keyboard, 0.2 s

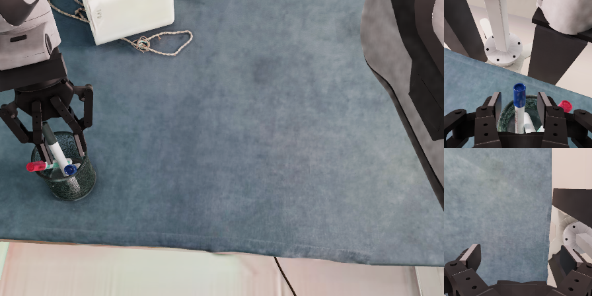R 245 595 359, 0 100 2, -10 2 -99, 85. L -238 770 391, 17 80 -57, -96 0 -29, 40. Camera 916, 0 89 45, 100 0 0

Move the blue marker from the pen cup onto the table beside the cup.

L> d3 f14 s10 x4
